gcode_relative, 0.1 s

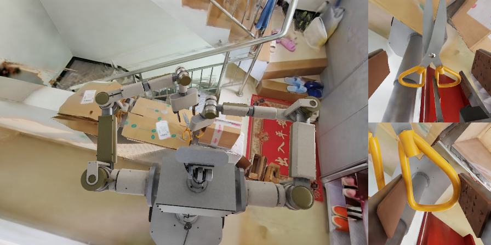R 363 -12 300, -7 10 -99, 53 -84 -12, 49. L 427 65 350, -26 -14 -95, 47 -88 0, 84. Camera -161 49 1360, 48 2 -88, 9 -100 2

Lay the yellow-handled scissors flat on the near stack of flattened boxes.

T1 G91 G1 X0.0 Y0.0 Z0.0 A0.0 B0.0 C0.0 S6.0
T2 G91 G1 X-1.5 Y-0.6 Z-4.3 A0.0 B-0.1 C-0.1 S46.5
